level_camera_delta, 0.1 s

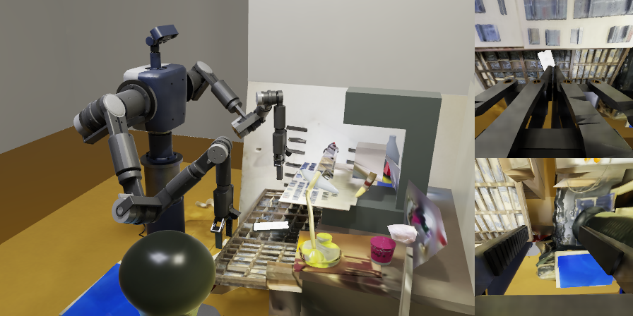R -43 764 1282, 0 100 -2, -37 -2 -93, 75. L 177 711 1725, 3 100 -1, -35 0 -94, 2. Camera 747, 0 34 94, 100 0 0

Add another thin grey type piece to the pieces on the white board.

R500500500 L539464512499500499499
